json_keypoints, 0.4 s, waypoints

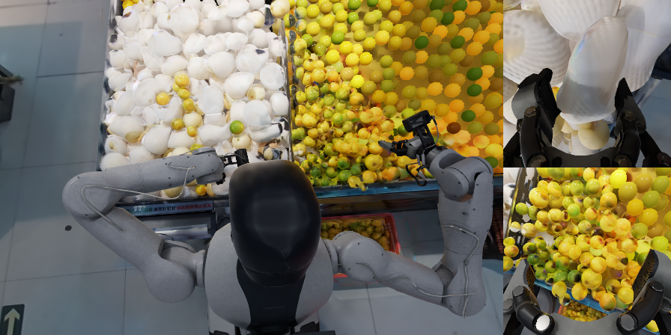R 356 -451 322, 77 29 -57, 37 -93 2, 121. L 340 132 123, 23 -7 -97, -96 -15 -21, 67. Camera 22 31 1172, 29 -2 -96, -9 -100 -1
{"right": {"points": [263.8, -486.2, 389.9, 330.6, -386.0, 320.3, 382.0, -516.8, 323.3]}, "left": {"points": [313.2, 140.3, 239.9, 298.6, 125.0, 114.0, 382.3, 138.4, 132.6]}}

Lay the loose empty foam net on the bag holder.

{"left": {"points": [305.0, 142.1, 312.2, 306.1, 148.4, 190.2, 350.6, 156.4, 199.7]}}
